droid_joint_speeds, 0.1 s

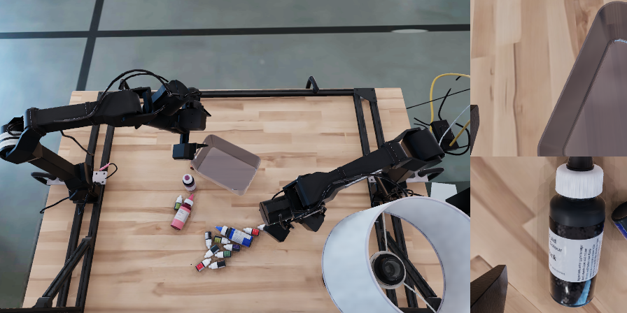R joints 19 99 71 -56 9 -127, -78 -140 85, 12 15 -98, -81 58 -1, 58. L joints 17 84 74 -39 1 26, 114 78 225, 17 -63 -76, -96 7 -27, 80. Camera -320 -24 1027, 40 2 -91, 0 -100 -2

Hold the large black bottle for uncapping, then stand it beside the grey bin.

[-0.25, 0.58, -0.16, 0.78, -0.03, -0.23, 0.29, 0.00, 0.00, -0.01, 0.00, 0.00, 0.00, 0.00]
